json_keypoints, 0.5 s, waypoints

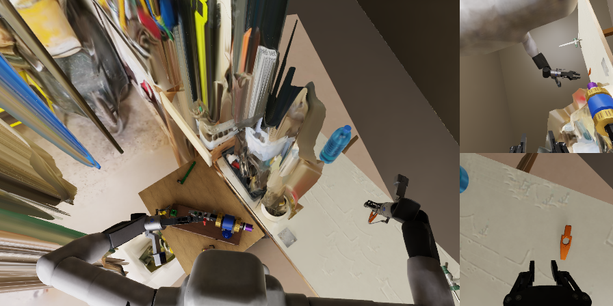R 394 -576 101, 31 -5 -95, -48 -87 -11, 27. L 277 135 224, 7 -95 31, 24 -29 -93, 38. Camera 37 12 1202, 47 2 -88, 5 -100 1
{"right": {"points": [357.3, -570.2, 214.8, 405.7, -555.4, 103.5, 383.2, -596.4, 98.2]}, "left": {"points": [269.3, 248.9, 186.5, 284.3, 126.8, 197.4, 270.5, 143.6, 251.0]}}

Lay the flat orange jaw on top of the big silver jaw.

{"right": {"points": [366.5, -591.5, 199.5, 412.1, -583.8, 86.5, 388.2, -622.7, 83.4]}, "left": {"points": [259.0, 254.3, 174.9, 283.6, 134.3, 190.1, 270.9, 152.6, 243.9]}}
